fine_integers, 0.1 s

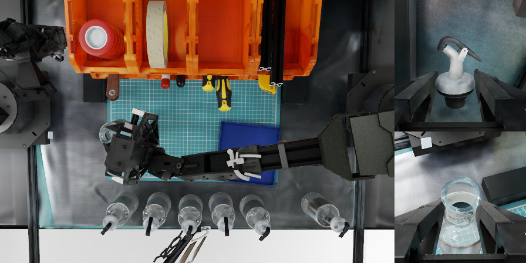R -58 191 155, 25 81 -52, 96 -29 1, 27. L 150 345 66, 13 -9 -99, -17 98 -11, 31. Camera -1 4 866, -7 0 -100, 1 -100 0
-5810,19064,15483,-18708,-13872,-10535,2669,14976,34477,6636,-2604,30011,-1475,3111

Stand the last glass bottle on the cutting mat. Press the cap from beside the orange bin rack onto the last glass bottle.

-5634,19097,15646,-18696,-13841,-10494,1334,14988,34483,6633,-2587,30000,-1497,1958
